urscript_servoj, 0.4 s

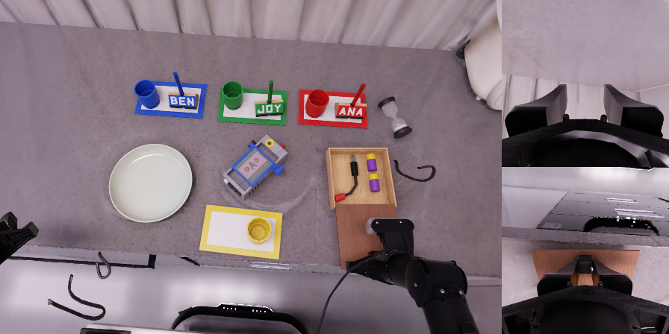R joints 0 70 -41 3 56 -5, 219 -294 50, 18 1 -98, -6 100 0, 16. L joints 28 50 -46 0 41 0, 232 424 191, 68 36 -64, -47 88 0, 39. Camera 152 -26 762, 35 1 -94, 5 -100 1
servoj([-0.0004, 1.2234, -0.7227, 0.0483, 0.9707, -0.0959]) # right
rq_move(208) # right
servoj([0.4912, 0.8697, -0.7954, -0.0042, 0.7131, -0.0004]) # left
rq_move(138) # left

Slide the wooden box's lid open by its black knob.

servoj([-0.0009, 1.2364, -0.7324, 0.0434, 0.9897, -0.1024]) # right
rq_move(255) # right
rq_move(135) # left
